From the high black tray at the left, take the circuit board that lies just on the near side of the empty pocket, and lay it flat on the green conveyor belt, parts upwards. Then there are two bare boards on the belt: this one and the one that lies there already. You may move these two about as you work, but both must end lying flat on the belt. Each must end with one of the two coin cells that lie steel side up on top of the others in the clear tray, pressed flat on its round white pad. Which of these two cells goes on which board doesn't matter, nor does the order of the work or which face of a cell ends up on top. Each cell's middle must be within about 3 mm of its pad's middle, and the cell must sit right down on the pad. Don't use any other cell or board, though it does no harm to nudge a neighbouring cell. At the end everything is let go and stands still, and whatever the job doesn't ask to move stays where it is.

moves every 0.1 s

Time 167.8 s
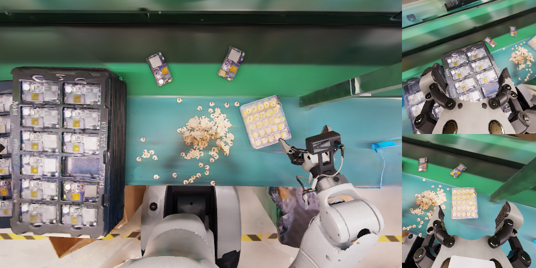C591 R564652249481557580597498525121e559644131 L374618255532556576593498462121e374626141

R499503501499499500460 L508506505499498501462
R498506502497497499460 L517512510497497501462
R498508504496496498460 L527516514497497501473e494492493
R498508505496496498460 L529517516497496501492e490488493
R497508504496496499460 L528520512495497502500
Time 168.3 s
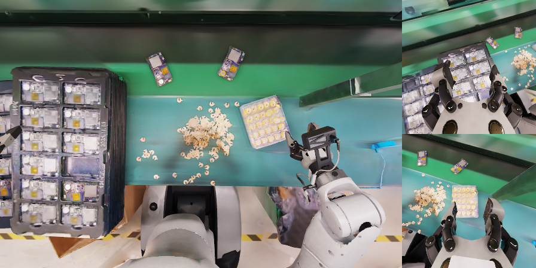C591 R563655250478562576596498529056e563644133 L382625261525560576595497470083e372624141

R497508504496496498462 L528519513495497502500
R498508505496496498478 L529518516496497502500
R498508505497496498491 L529516515497497502500e490493512
R498508504497496498500 L529516515497497501500e488492514
R497509504496496498500 L529518515496497502500
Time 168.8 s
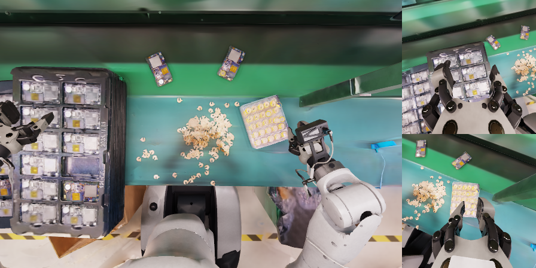C591 R562659251475567570593497536027e568644137 L394634269517566573598498479083e369622146

R497508504496496498500e519494507 L528517514496497502500
R498508504496496498500e521493507 L529516515496497501500
R499509504496495497500 L529517516496497501500
R498509504496496497500 L527517515496497501500
R498508504496496498500 L527517515496497501500
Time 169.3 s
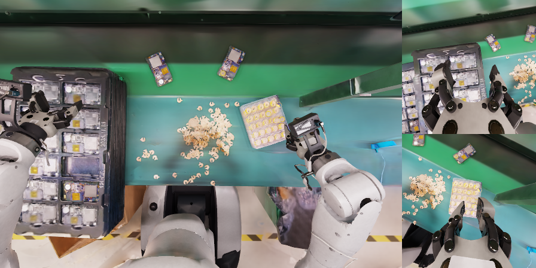C591 R561663253473573563590497543027e575641141 L407643277511571569599499486083e368623160

R498508504496496498500e518492508 L529518516496496501500
R498508504497496498500e520490507 L528517515496496501500
R498508504497496497500 L528516515496497500500e509503532
R498509504496496497500 L528517516496496500500e511502533
R498508504496496497500 L526517516496496501500
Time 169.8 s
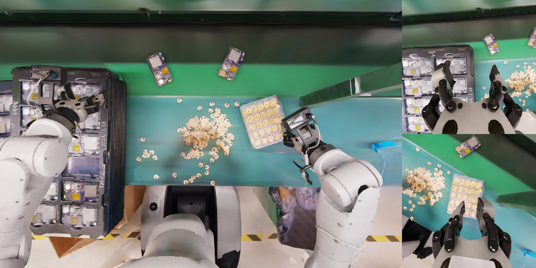C591 R560667254472577557587496549027e582639146 L419653284504576565600499495083e374626176

R498508504496496497500e516491511 L527519515496496501500
R498509505496496497500e518489510 L527520515496496500500
R500508504497496497500 L526520514496496500500
R499508504497496497500 L524521513497495500500e520504523
R498509504497496497500 L524524513497494500500e522504521
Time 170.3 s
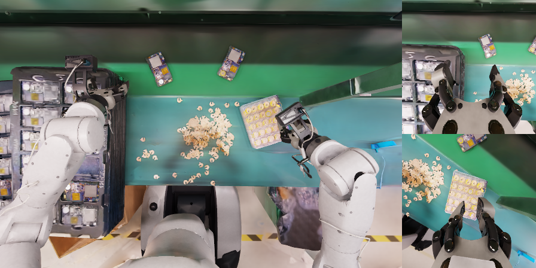C591 R559671255472582551584495554027e587636150 L430662291499580560600499503083e383629187

R498509504497496497500e513491512 L522524513497495501500
R498509504497496497500e515489512 L522525512497495500500
R499509504496496497500 L521527512497493500500
R499509505496496497500 L519527510497494500500
R499509505497496497500 L519527510497494500500
